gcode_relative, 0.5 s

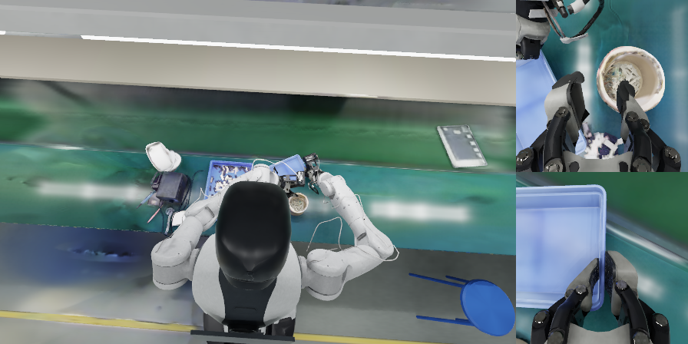R 533 -271 53, 64 38 -67, 48 -88 -5, 6. L 365 -200 145, 1 -73 -68, -100 -2 1, 35. Camera 16 -23 1234, 37 2 -93, 7 -100 1

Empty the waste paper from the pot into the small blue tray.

T1 G91 G1 X-0.1 Y0.4 Z0.0 A0.0 B0.0 C0.0 S0.0
T2 G91 G1 X1.7 Y-16.4 Z-42.6 A0.0 B0.0 C0.0 S34.3
